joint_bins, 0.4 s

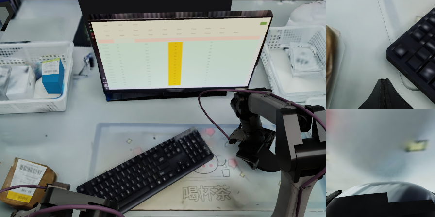R joints 6 115 76 -72 19 -38, 282 -254 50, -29 -35 -89, 74 -67 2, 83. L joints 79 77 26 -41 47 94, 150 359 52, 72 -15 -68, -24 -97 -3, 0. Camera -119 77 883, 59 -2 -81, -3 -100 0

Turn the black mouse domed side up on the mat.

106 85 100 160 98 109 234 128 128 128 128 128 128 0
